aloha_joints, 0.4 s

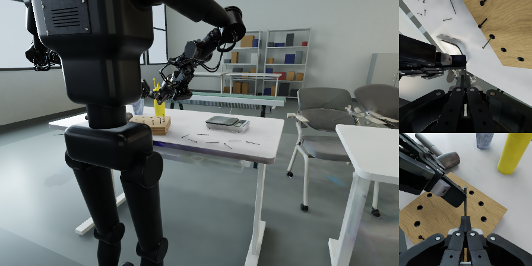R joints 62 -22 -14 94 74 -6 13, 326 16 142, 33 69 -64, 90 -43 0, 1. L joints -20 34 -29 -107 -90 7 -13, 328 51 167, 52 -69 -50, 34 71 -62, 1. Camera -575 -596 339, 87 39 -31, 41 -91 0
[-0.343, 0.599, -0.510, -1.869, -1.570, 0.116, -0.234, 0.02, 1.076, -0.383, -0.240, 1.635, 1.290, -0.097, 0.218, 0.02]

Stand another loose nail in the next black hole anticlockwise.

[-0.343, 0.599, -0.510, -1.869, -1.570, 0.116, -0.234, 0.00, 1.077, -0.384, -0.239, 1.632, 1.292, -0.097, 0.218, 0.29]
